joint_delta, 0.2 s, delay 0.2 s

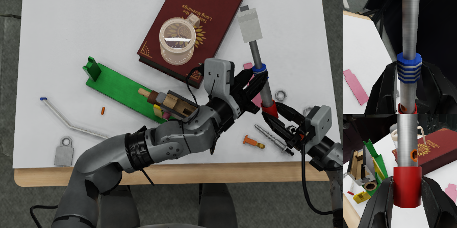R joints 12 -54 -2 3 59 5 50, 265 -217 188, 69 69 -20, 64 -72 -27, 28. L joints -60 4 -59 8 -92 2 41, 323 -180 256, 65 -71 -27, -42 -63 65, 25. Camera 125 -11 952, 18 -1 -98, -4 -100 0

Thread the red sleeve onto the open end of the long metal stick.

R493498500500503504499472 L500500500500500500500475
